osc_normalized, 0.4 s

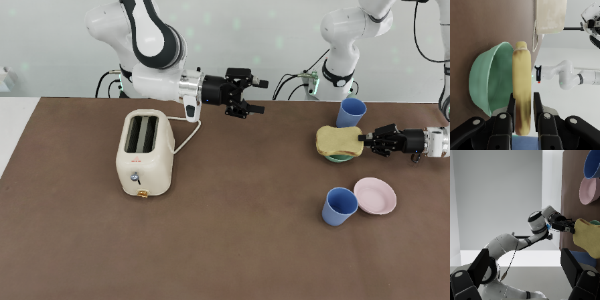R 444 56 290, 18 98 0, 0 0 -100, 87. L 413 378 83, -18 -96 -22, -4 -21 98, 21. Camera 1039 -49 884, -59 0 -81, -1 100 1

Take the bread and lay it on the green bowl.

[0.001, 0.001, 0.003, 0.000, 0.000, 0.000, -0.99, -0.004, 0.001, -0.010, 0.050, -0.009, -0.001, -1.00]
